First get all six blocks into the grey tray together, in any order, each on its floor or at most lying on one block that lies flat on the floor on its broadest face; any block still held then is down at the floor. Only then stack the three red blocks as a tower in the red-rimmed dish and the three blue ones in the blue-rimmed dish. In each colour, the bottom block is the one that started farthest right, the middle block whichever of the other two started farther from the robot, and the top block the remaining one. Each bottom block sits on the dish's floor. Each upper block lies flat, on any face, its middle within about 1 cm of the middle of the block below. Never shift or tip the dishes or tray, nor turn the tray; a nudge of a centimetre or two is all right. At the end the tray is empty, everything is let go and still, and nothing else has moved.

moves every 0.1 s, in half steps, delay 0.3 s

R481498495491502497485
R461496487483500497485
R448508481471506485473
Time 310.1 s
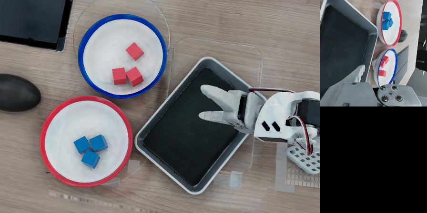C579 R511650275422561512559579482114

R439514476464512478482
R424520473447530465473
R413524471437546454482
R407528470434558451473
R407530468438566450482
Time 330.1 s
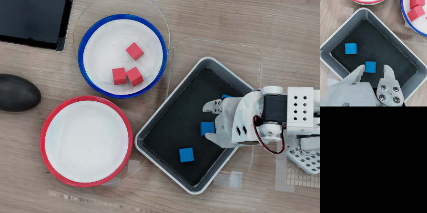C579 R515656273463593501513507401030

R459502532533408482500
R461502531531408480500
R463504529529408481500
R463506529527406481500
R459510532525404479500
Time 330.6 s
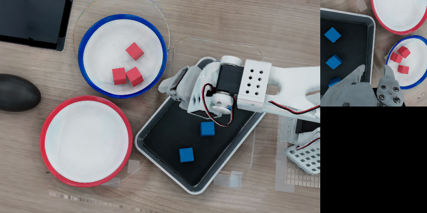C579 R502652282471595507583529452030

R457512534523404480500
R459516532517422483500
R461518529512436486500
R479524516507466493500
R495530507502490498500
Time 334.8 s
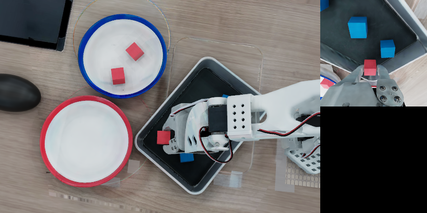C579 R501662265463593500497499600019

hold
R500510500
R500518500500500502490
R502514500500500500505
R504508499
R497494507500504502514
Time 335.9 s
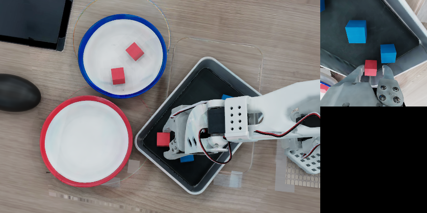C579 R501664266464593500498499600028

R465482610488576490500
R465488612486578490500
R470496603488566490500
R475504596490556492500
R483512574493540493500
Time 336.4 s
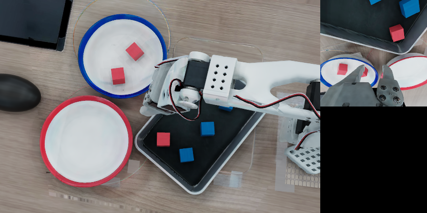C579 R493654283468594509542506591028

R489520561495530495500
R498526535497518496500
R505530515498508498500
R505516505
R503500506
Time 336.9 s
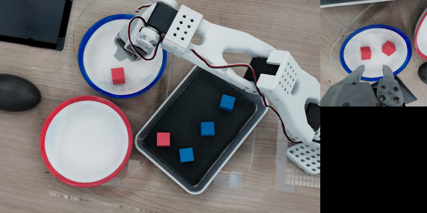C579 R486654302474596514571509570028

R501494506
R501494506
R501494506
R501494506
R503496506
R503498504
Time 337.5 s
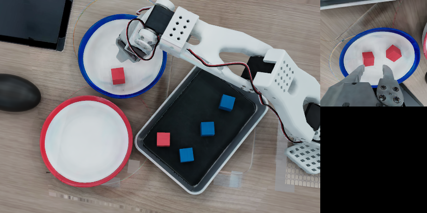C579 R487659302477596513572508569028

hold
hold
hold
R504518501497500496500
R509538503496502491500
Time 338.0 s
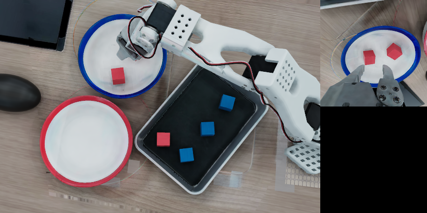C579 R487658303476596514573508568028

R511540502494502491500
R510538500494502491500
R499520494499498496500
R488506488502492502500
R488502488500494502481
R494504491500496500481
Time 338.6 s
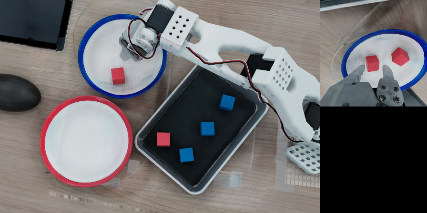C579 R488663304479597513574507566028

R499506492500496498487
R499506492500496498489
R497502492500496498489
R497502492500496498489
R500474490500494500490
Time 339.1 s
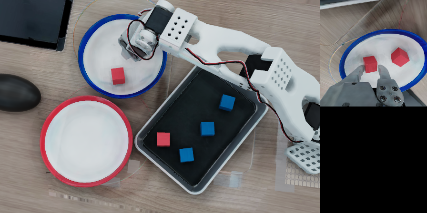C579 R487663304478597513574508567021

R501444486502490502490
R522440476502486502490
R543444468504482501490
R568464459504478499490
R578474458505476503490
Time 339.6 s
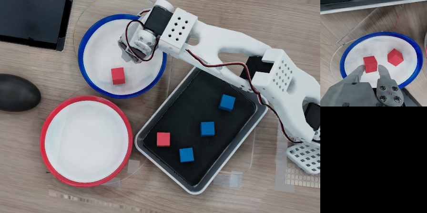C579 R488659301480597512572507570021

R590494459504478501490
R595504463507478503490
R574524470505486503490
R551534479505492505490
R529534491
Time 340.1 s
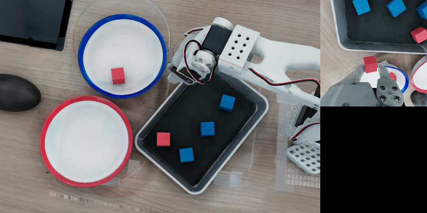C579 R507654290481598509556504583021

R508526501
R501514504
R502504502
R503502504
hold
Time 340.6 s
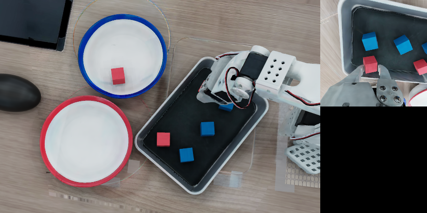C579 R516661286476597511550503586021

R503502504
hold
hold
hold
hold
hold
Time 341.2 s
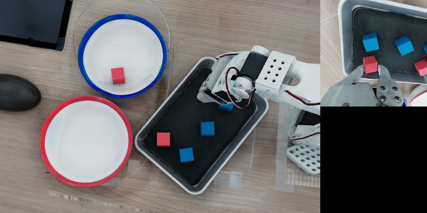C579 R516662286477597511551503586021

R496506503497504496490
R492512503497506496490
R494510503498506498505
R496502503
R500496502500504500514
R503492504500504500508
R500470500498504500505
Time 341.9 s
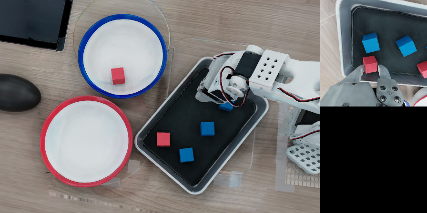C579 R516663286479597510552503585021

R491448497
R454448504495526507500
R425458512490548510500
R411480512483562509500
R405492513480574512500
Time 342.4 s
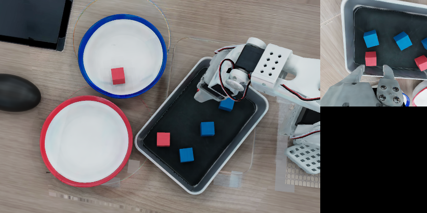C579 R514657287479597509558504581029

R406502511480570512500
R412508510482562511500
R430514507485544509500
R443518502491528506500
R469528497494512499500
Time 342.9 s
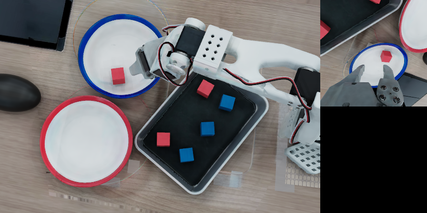C579 R491652293471595512592524531029

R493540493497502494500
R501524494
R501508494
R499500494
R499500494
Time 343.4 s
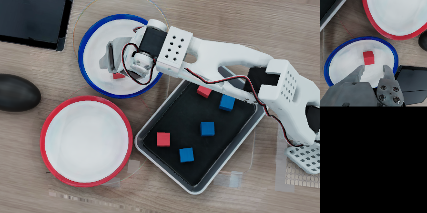C579 R481657295471595512595528512029

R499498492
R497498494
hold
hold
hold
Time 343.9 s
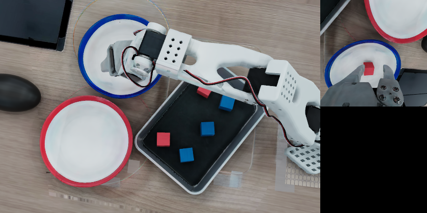C579 R482658294472595512596527512029

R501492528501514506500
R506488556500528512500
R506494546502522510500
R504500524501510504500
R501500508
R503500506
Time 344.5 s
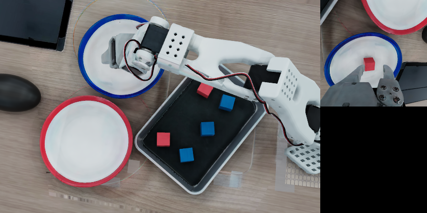C579 R482658298469594514595531504029

R501500506
R501498506
R501498506
R503498506
R503500506
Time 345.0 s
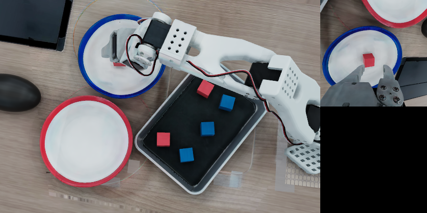C579 R482657300468594515595532502029

hold
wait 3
R502518498499498496500
R504536497499496492500
R500534500
R502536500
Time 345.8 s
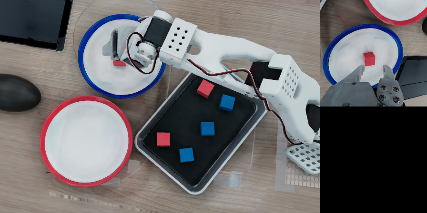C579 R482657300468593516595532501029

R495520493500494498495
R489504486500492498495
R491500485500492498481
R497502492500496498484
R499504492500496498489
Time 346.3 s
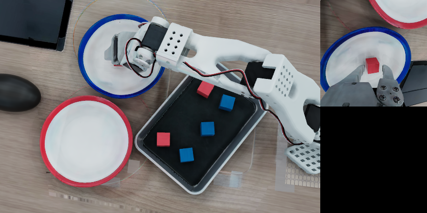C579 R482663301469594515595531502027

R501506492500496498490
R501504492500496498490
R500472490502492500490
R502440489504488501490
R536440465508458488490
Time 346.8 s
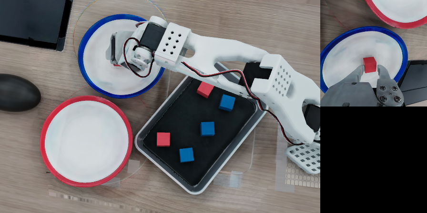C579 R481662301469594515595531502020

R563444444513428481490
R573466432515412481490
R567478433516404487490
R569498433514400487490
R569508435512400488490
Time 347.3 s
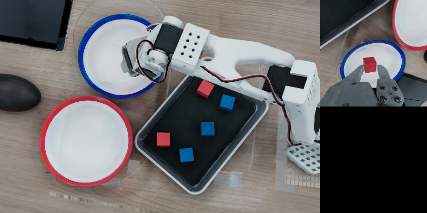C579 R490653292477597510590518540020

R558526449508422490490
R540540464506444497490
R523538480504470497490
R507530493500492498490
R500516500
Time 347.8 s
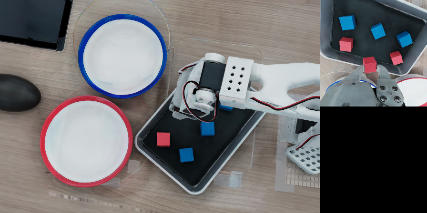C579 R507657277486599503533502594020

R502508498
R502504498
hold
R502510500
R504516499
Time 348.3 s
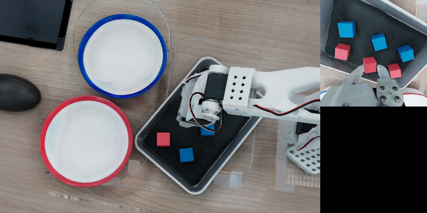C579 R508661276485599502526502597020

R504512499500500498505
R502506500
R497496507500504502514
R497488515501508504509
R515474514501506504505
R532460510501504504500
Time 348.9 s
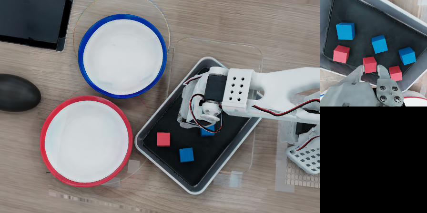C579 R508662276485599502526501597021

R550462515506504521500
R567476520512504530500
R567486522516510532500
R567494520517516529500
R542508517512514522500
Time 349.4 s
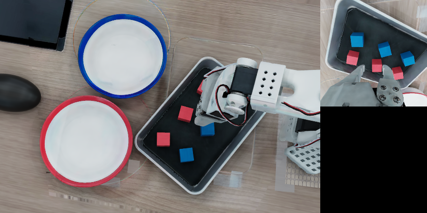C579 R516657278480598504527501596028

R517516513509510517500
R501510508505506507500
R497502505
hold
hold
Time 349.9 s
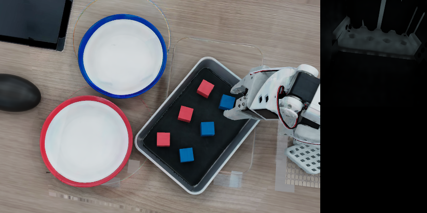C579 R526658280467593514533498594028

hold
hold
hold
hold
hold
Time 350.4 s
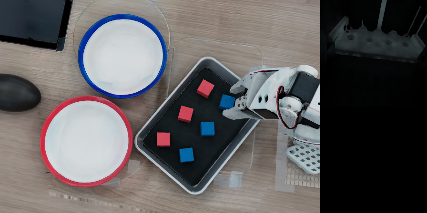C579 R525658280466593514534498594028

R502514500500500498500
R504530499499500496500
R504532499
R502528500
R503520491499494496494
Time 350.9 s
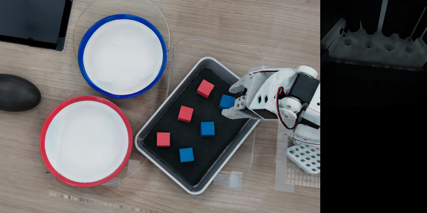C579 R525660281465592515534498594028

R503512485497490496494
R500504490500492498483
R499502494500496498485
R499500496500498498490
R499500496500498500491
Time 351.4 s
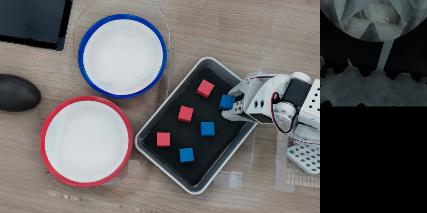C579 R526665280466593514533497595022

R500500498500498500491
R494476499
R488450502498500500490
R455444518501500504490
R428454529
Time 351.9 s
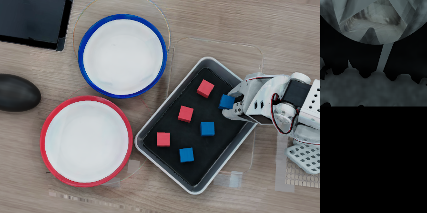C579 R525664280466593514531497595019

R411474536500502498490
R406488541497506496490
R406504541495508493490
R408512541494508491490
R415522534495506493490
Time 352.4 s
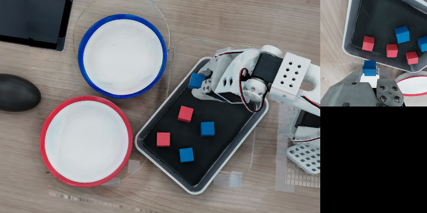C579 R510653287463592516533497594019

R422530530497504492490
R441542521497502492490
R454552514497502494490
R481548506497500494490
R500540498
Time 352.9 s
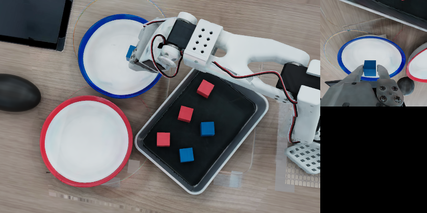C579 R487654297464592517538497593019

R502518498
R502508498
R500504498
R500504498
R500504498
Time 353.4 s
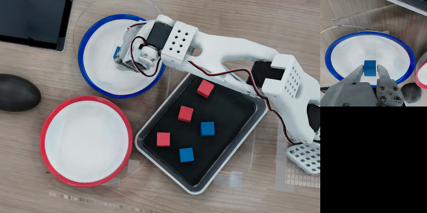C579 R483661299466592517538497592019

hold
hold
hold
hold
hold
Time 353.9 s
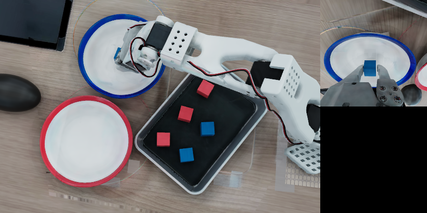C579 R483662299467593516538497592019

R502500498
R501498496501500504490
R501506496500500502490
R504516499
R500510500500500500505
R502506500
R500488512500504502514
R502478522501508506509
R507456507503502504506
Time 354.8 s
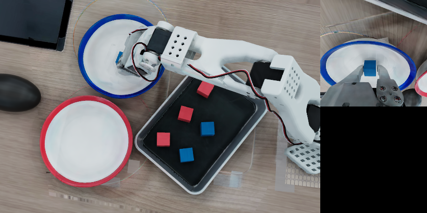C579 R483665298467593516537497593019

R510434488502496502500
R534440465503490504500
R562462448503486504500
R581478431503478504500
R586480424504474509500
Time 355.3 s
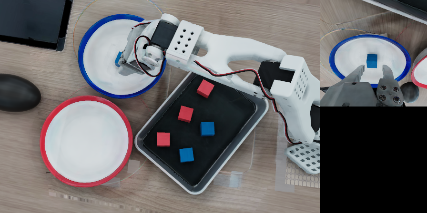C579 R486658297467593516538498593028

R595490418503468508500
R602500414501464506500
R594508422501464506500
R583512430499464508500
R551520454499476506500
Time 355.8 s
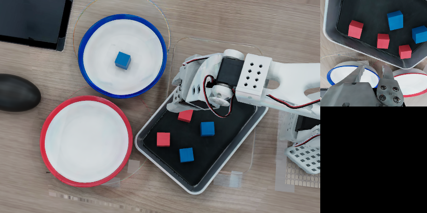C579 R505654281464593510520498598028

R519524480501486506500
R503514495
hold
hold
hold
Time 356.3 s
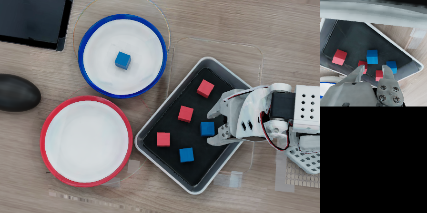C579 R517658270461592503503498600028

R500514500
R500528500
R504532499
R504530499
R504518497499498496494
R505510493499496496494
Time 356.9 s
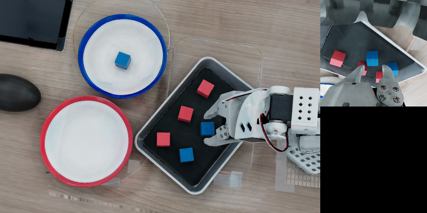C579 R517661270458590503502497600028

R503504495500496498483
R504504499500498498485
R502502500500500498490
R502502500500500498491
R502502500500500498491
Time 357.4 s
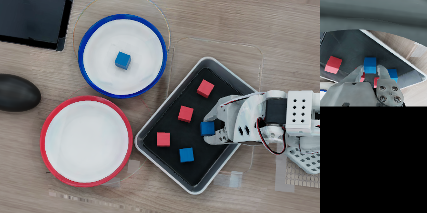C579 R517664269458591503501497600019

R493472507498506502490
R485440517499514504490
R451436545499528506490
R421448569499540508490
R417476580495544497490
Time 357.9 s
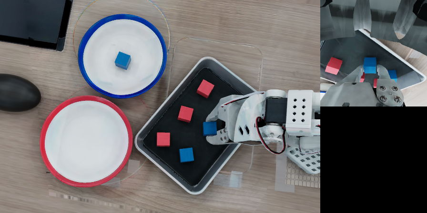C579 R517662269461592502501498600019

R416488584495542495490
R416498584495538497490
R417506582495532497490
R432520565495522497490
R440528551497516496490
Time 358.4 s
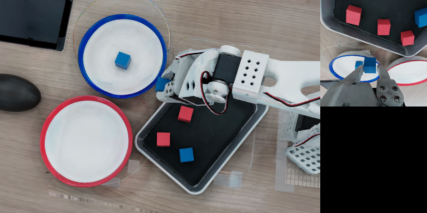C579 R496651286458590514530499595019

R472536527497508494490
R498540513497504494490
R505522507
R503508508
R501498508
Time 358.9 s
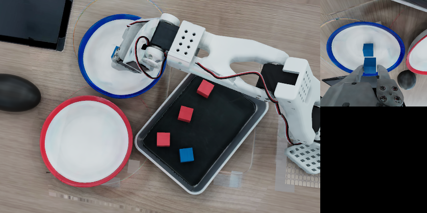C579 R482655297461590518542500591019

R501498506
R503500506
R501498508
R501498506
hold
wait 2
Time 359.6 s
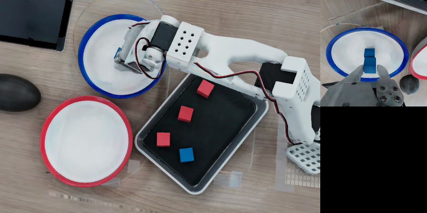C579 R483657298462591518543500590019

R500504500498502500490
R498510500498504500490
R498510502498504500505
R502510500
R499492504500502502514
R497480507503502504509
R501458504501502504505
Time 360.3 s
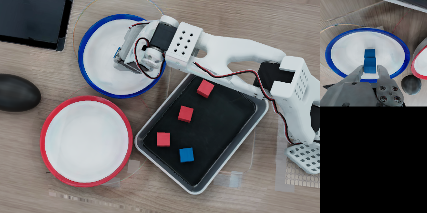C579 R482658298462591518545501589019

R504442499
R518446466500490502500
R532460431502478502500
R545478413503470504500
R548490408501468508500
